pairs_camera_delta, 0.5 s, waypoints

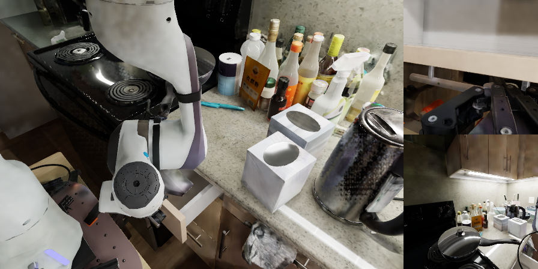R -154 199 686, -16 36 92, 72 68 -14, 0. Camera 534, 0 -73 -68

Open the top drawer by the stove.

position x=-9 y=+4 z=-1 rotation rx=+1.1 ry=+0.4 rz=+0.1 grip=-1
